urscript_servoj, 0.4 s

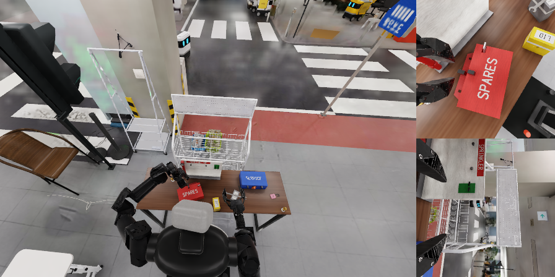R joints 42 -10 -2 -129 -9 -5 7, 413 -216 248, 98 19 2, 19 -98 2, 98. L joints -44 45 -50 -103 -25 -11 -87, 453 132 177, 7 -24 -97, -56 79 -24, 31. Camera -45 -56 1357, 62 2 -79, 5 -100 1
servoj([0.7361, -0.1732, -0.0331, -2.2559, -0.1597, -0.0809, 0.1306]) # right
rq_move(0) # right
servoj([-0.7686, 0.7886, -0.8721, -1.8014, -0.4350, -0.1902, -1.5260]) # left
rq_move(174) # left

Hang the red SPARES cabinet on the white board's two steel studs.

servoj([-0.9487, 0.6018, -1.1414, -1.5131, -0.5367, -0.3943, -1.5761]) # left
rq_move(177) # left
